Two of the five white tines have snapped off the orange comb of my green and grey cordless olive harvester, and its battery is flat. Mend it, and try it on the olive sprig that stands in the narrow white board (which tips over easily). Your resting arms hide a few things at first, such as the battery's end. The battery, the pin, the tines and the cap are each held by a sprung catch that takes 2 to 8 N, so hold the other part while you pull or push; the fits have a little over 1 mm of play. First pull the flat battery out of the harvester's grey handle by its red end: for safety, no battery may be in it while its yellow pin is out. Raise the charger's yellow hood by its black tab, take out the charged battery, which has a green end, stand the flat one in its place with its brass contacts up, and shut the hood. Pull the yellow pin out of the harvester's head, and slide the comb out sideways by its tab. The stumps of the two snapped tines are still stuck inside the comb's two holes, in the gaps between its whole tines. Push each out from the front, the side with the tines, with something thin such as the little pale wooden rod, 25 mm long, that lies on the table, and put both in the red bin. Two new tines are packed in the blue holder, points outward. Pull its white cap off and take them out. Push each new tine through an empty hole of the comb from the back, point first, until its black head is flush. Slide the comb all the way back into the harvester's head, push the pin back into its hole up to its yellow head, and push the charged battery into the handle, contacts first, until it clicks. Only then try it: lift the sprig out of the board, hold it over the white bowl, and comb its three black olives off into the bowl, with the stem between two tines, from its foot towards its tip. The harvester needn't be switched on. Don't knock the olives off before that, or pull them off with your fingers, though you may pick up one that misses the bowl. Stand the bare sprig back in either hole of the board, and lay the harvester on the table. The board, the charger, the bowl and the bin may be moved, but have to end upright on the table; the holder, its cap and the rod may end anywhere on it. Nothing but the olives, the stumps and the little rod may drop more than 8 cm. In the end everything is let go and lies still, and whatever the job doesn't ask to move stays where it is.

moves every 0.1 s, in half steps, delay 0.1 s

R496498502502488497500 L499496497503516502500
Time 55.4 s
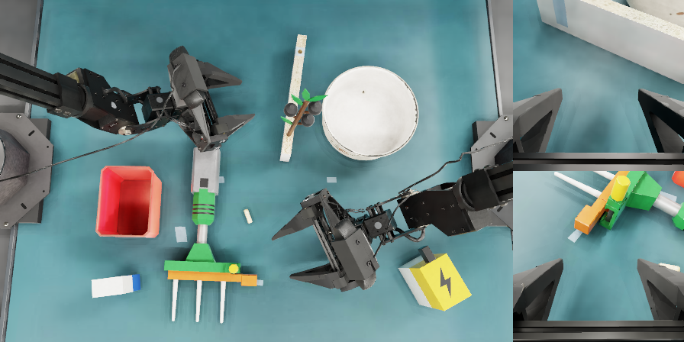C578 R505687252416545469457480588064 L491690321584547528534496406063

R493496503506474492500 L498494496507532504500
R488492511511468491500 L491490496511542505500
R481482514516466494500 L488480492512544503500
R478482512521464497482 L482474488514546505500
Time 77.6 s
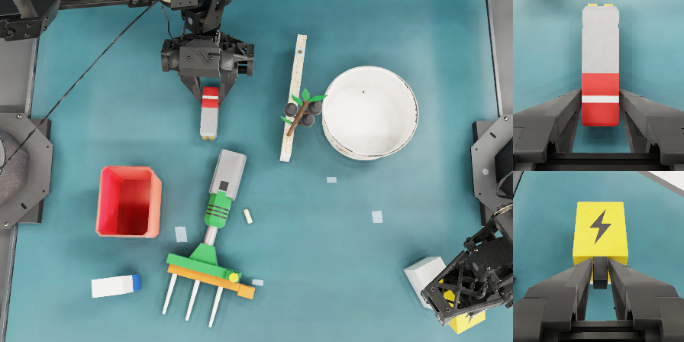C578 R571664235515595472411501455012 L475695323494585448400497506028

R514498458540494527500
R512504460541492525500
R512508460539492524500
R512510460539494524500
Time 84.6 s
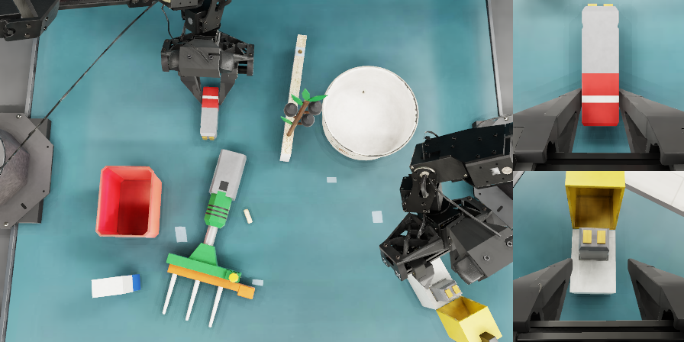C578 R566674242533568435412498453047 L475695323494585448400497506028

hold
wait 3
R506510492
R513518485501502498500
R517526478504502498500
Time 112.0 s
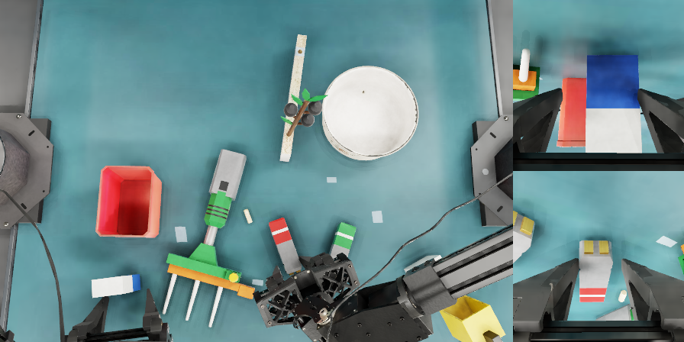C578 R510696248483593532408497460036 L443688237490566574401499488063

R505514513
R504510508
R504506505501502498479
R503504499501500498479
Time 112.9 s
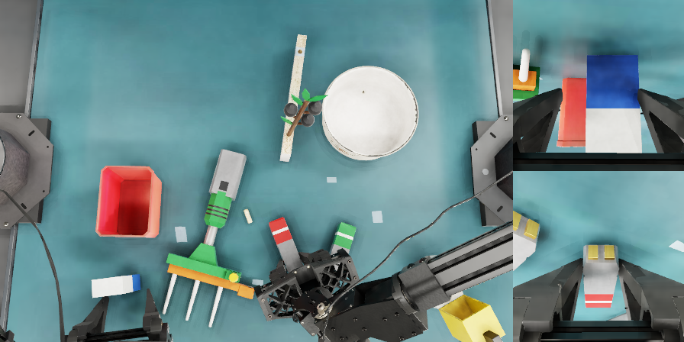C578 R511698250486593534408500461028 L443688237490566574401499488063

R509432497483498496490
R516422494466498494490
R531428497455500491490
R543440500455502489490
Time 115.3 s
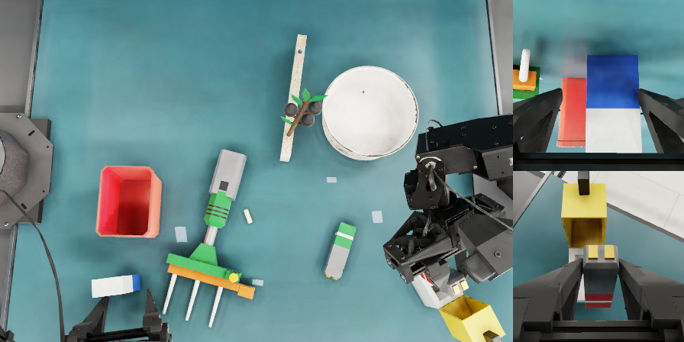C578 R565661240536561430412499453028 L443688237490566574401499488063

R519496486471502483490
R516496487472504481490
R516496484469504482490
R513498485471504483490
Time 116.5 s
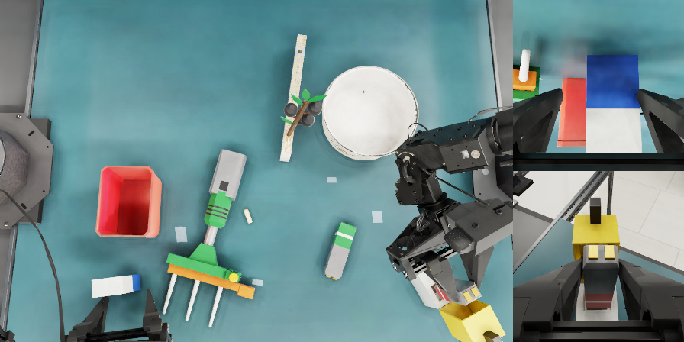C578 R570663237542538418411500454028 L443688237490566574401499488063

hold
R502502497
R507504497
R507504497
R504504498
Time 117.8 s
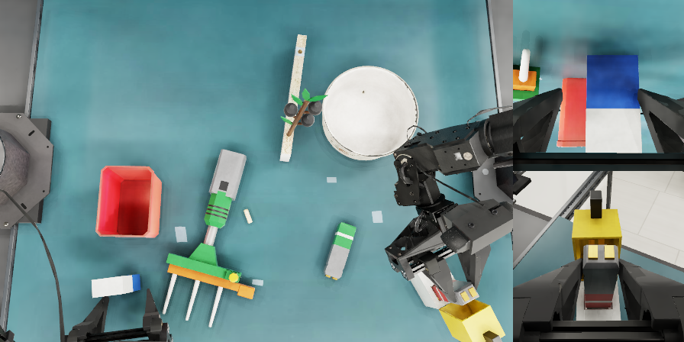C578 R570667237542537417411499455028 L443688237490566574401499488063

R503528499
R503526499500500500490
R503526499
R503528499499498502490
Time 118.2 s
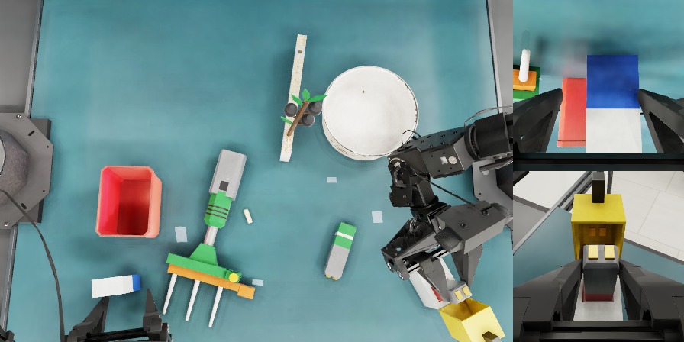C578 R570673237542537417411498454028 L443688237490566574401499488063

R503518499
R503514499
R504514498
R503518499
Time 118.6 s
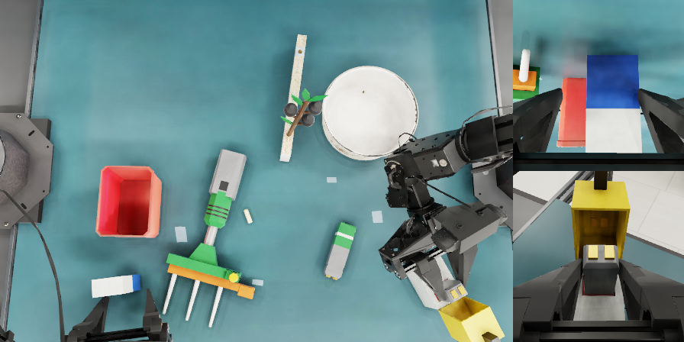C578 R570676237542537417411497454028 L443688237490566574401499488063

R503518499497500501490
R504518501
R503512499
R503506499
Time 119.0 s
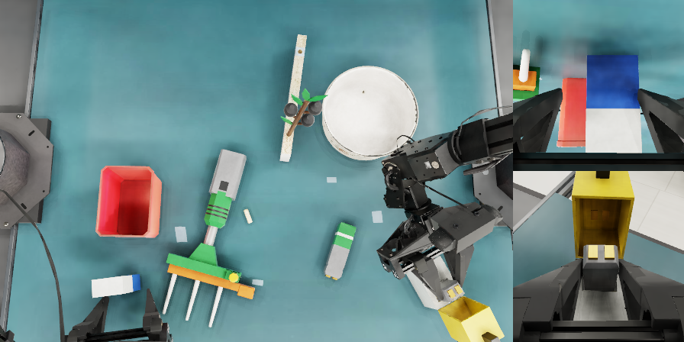C578 R570678237542536417411497454028 L443688237490566574401499488063

R503506499
R503506499
R503504499
R503504499
R503506499
R506504499
R503504499
R503506499
R503506499
R504506501
R503504499
R503504499
R503504499
R503504499
R503504499
R503504499502498501519
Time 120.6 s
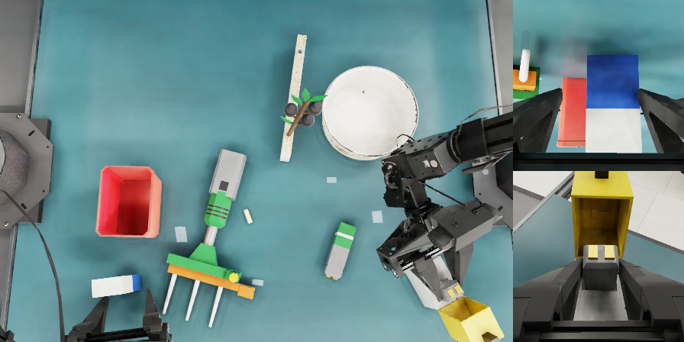C578 R570678237542535416411496454028 L443688237490566574401499488063

R503504499502498501519
R503504499501498498514
R506500499
R504500498
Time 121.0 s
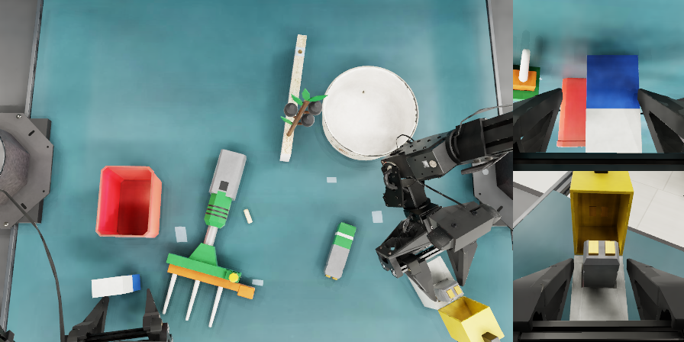C578 R570679237542537417411497454045 L443688237490566574401499488063

R504498498
hold
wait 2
R487488523
R476480546
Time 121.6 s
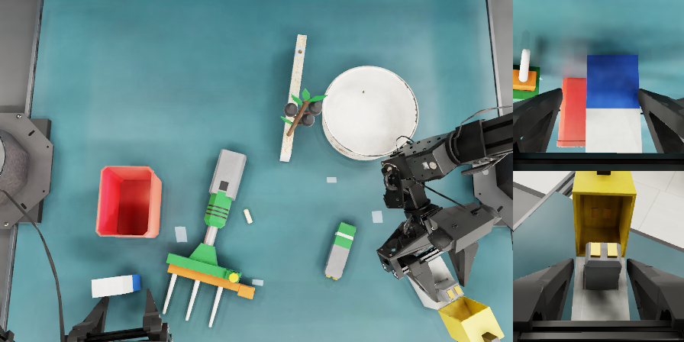C578 R571679237544536418412498452045 L443688237490566574401499488063

R470474545514504507500
R469474532529506515500
R480474515537502520500
R484474506539500524500
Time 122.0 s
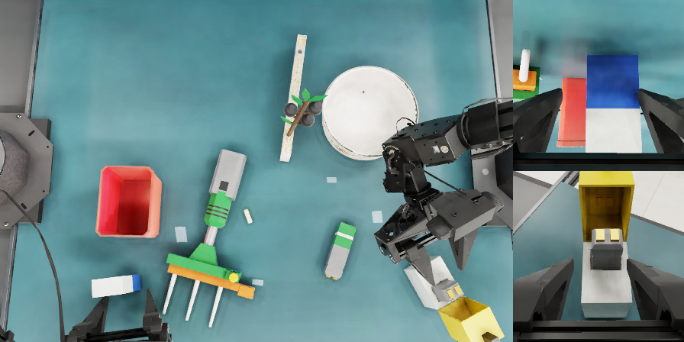C578 R568675244540548422411502455045 L443688237490566574401499488063

R487472498539498524500
R488468492538496526500
R490468486538494526500
R491466482537494527500
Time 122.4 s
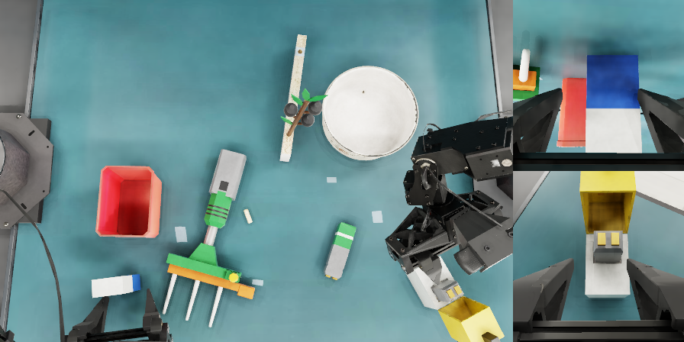C578 R569671243536570438412503453045 L443688237490566574401499488063

R492466476537492527485
R492468473538492526485
R493470471536492525490
R494470469536492525500
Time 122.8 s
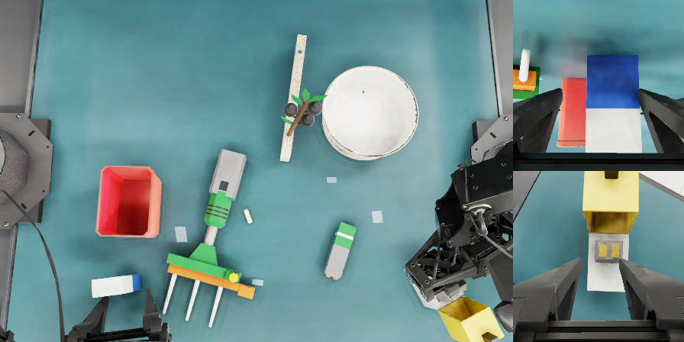C578 R571667240529586459413506450031 L443688237490566574401499488063

R494472469535494526500
R494474467535496526500
R495474465534496528500
R496476466533496530500
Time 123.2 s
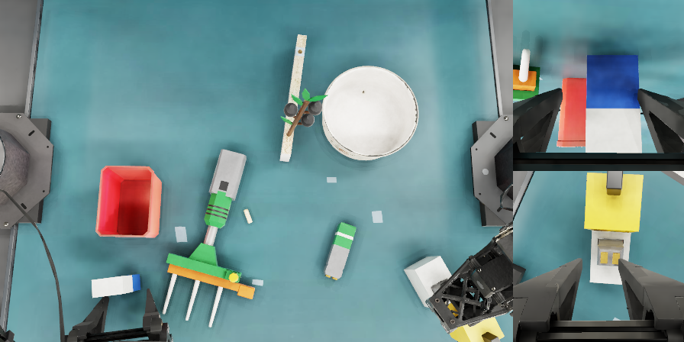C578 R573664236519597482413508451030 L443688237490566574401499488063

R499476466533496530500
R500476464533496530500
R503474463530496530500
R503476463530496530500
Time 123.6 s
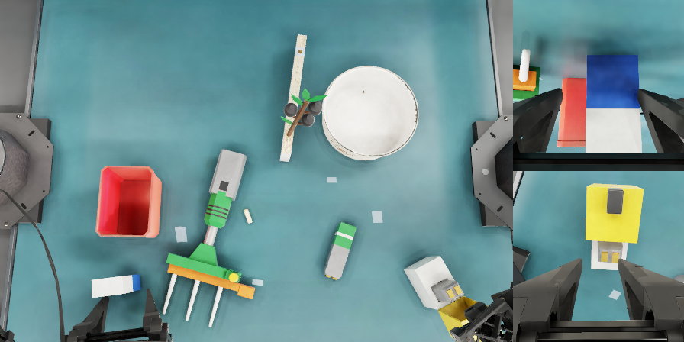C578 R575662232504600505413506452030 L443688237490566574401499488063

R503480463531496528500
R502482461531496528500
R502488461533498527500
R501494462532498524500
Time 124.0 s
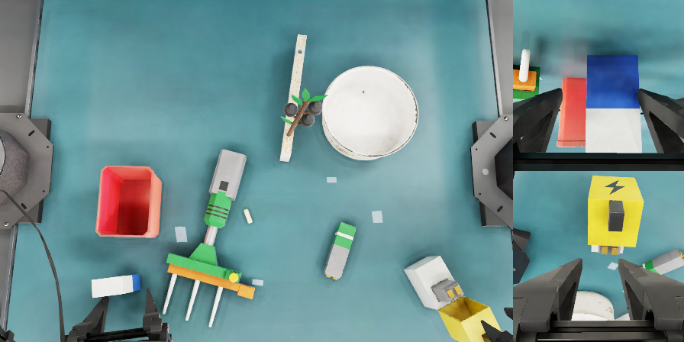C578 R578661229489596528412504452030 L443688237490566574401499488063

R497494469519498518500
R496496473516498516500
R494498477516500516500
R495500475516500516500
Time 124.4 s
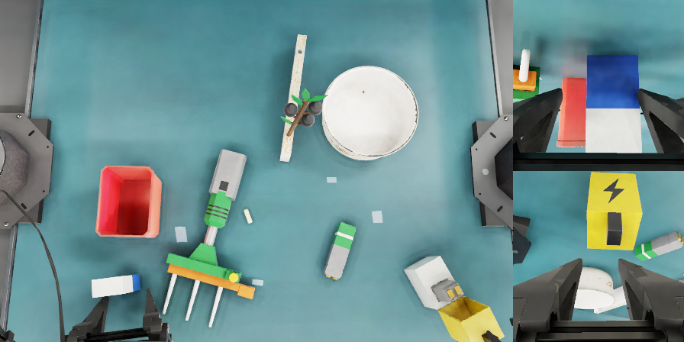C578 R579662226481588544412504453030 L443688237490566574401499488063

R496496478509500511500
R495500479509500511500
R495500479513500513500
R496502478516500516500
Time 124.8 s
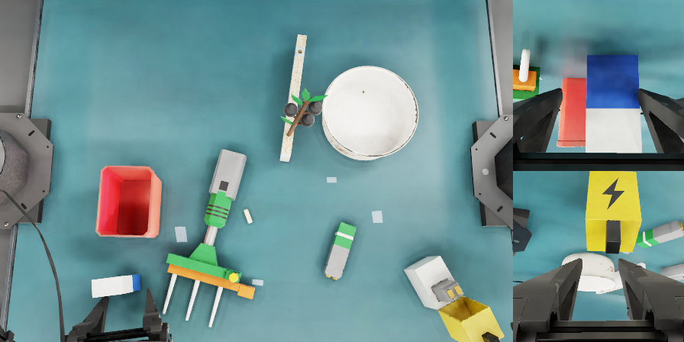C578 R579663225477582552411504454030 L443688237490566574401499488063

R497498479511500512500
R495494482502500508500
R493492486
R492492487495498504500
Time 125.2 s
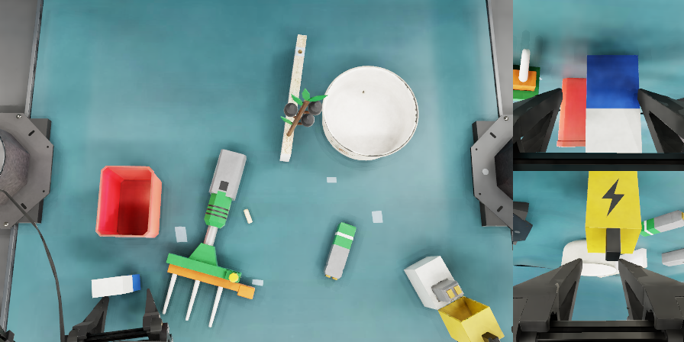C578 R579664224473577558411503455030 L443688237490566574401499488063

R492492487
R492492487
R495494489
R497498493
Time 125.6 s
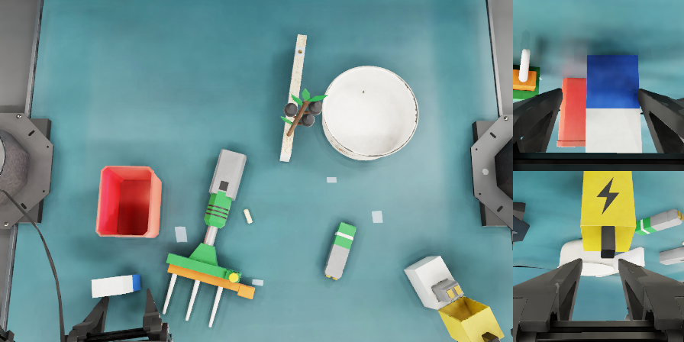C578 R579663223472578557411501454030 L443688237490566574401499488063

R498498496
hold
hold
hold
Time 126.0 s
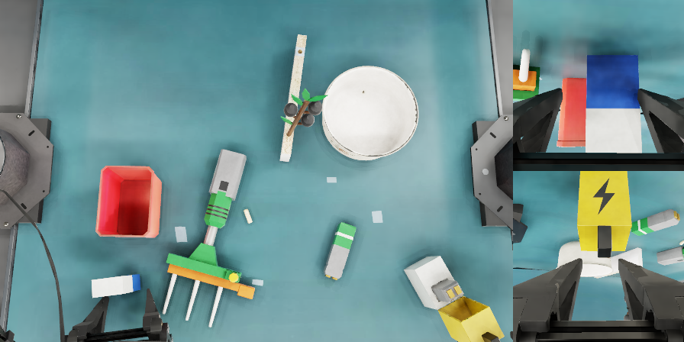C578 R578663223472578556411501454030 L443688237490566574401499488063

hold
R496516502
R492532504497500501500
R493532507
R495526511
R497518512
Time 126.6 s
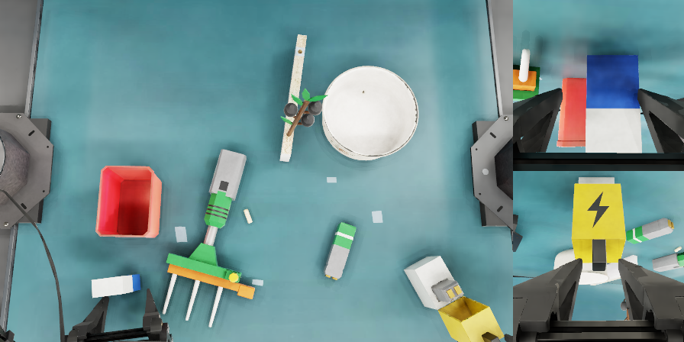C578 R578666221471580553412499453030 L443688237490566574401499488063

R498516513
R498512513506502499488
R498510513506502499488
R497508512504502501493
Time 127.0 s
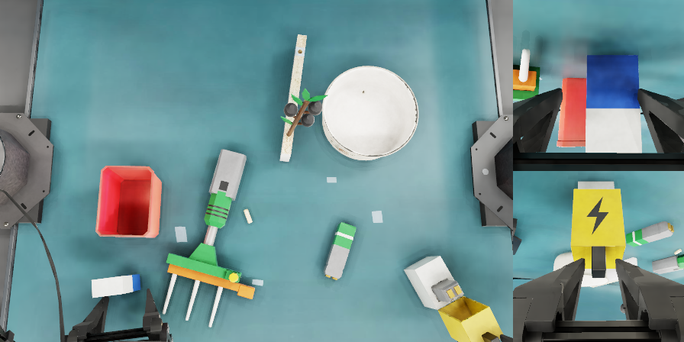C578 R578667221471580553412499453020 L443688237490566574401499488063

R499508512
R498508513
R499504509
R498502506501502498481
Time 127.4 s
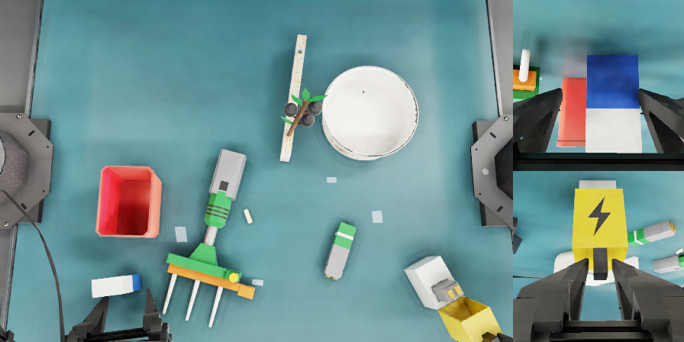C578 R578668222471579554412500453019 L443688237490566574401499488063

R498502503501502498481
R500502500500502500489
R499500502500500500489
R499500502500500500489
R495496511487502491490
R489488519474502485490
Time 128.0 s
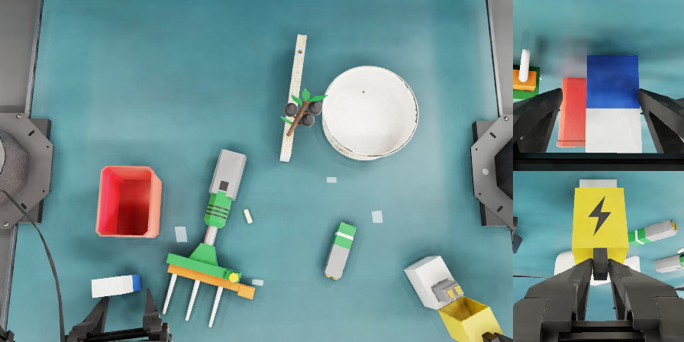C578 R577668223472580553411500453012 L443688237490566574401499488063

R487484527463502480490
R487484527460500480490
R487488527460500480490
R485490529460500480490
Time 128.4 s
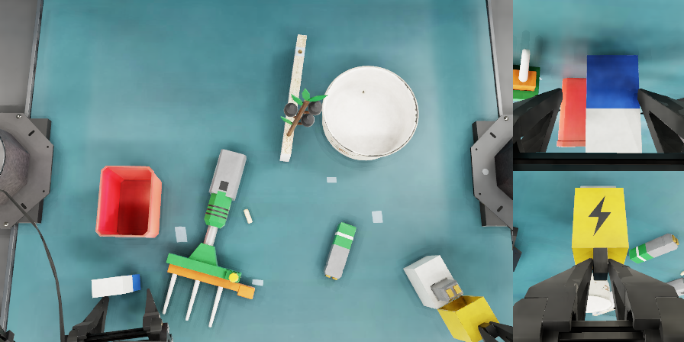C578 R575665227482593533411500454012 L443688237490566574401499488063

R485492529460500480490
R487496530461500479490
R485498529461500479490
R485500529460502480490
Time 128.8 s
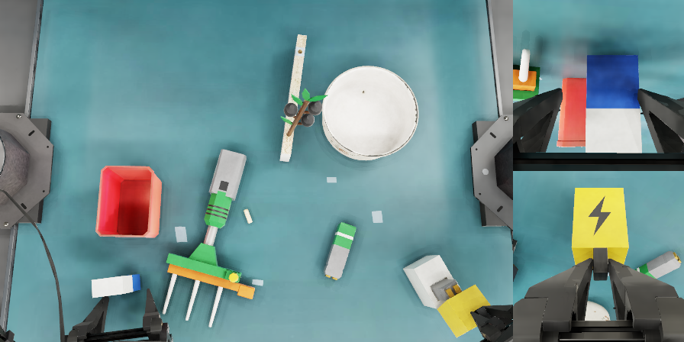C578 R572664232494599510412500453012 L443688237490566574401499488063

R487502527460502480490
R487504527462502481490
R487506527463502480490
R487510527461502479490
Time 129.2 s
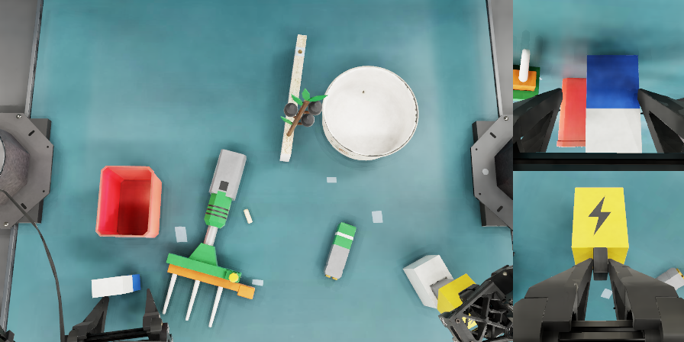C578 R570664237506599487412499453012 L443688237490566574401499488063

R488512525461502479490
R486514524461502479490
R487516523461502479490
R485516522459502479490
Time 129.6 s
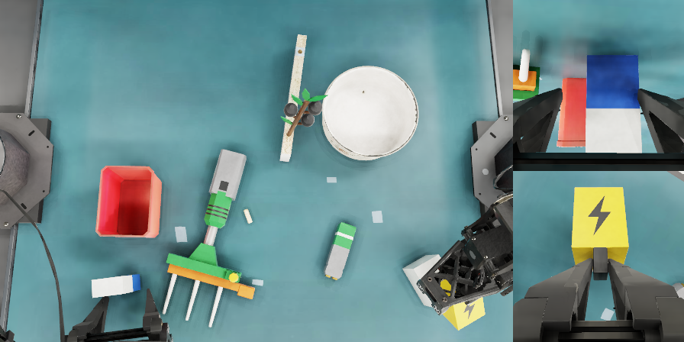C578 R568665242518592464412499453012 L443688237490566574401499488063

R491512513474502485514
R496506502488502492510
R502502494497500498507
R506500492
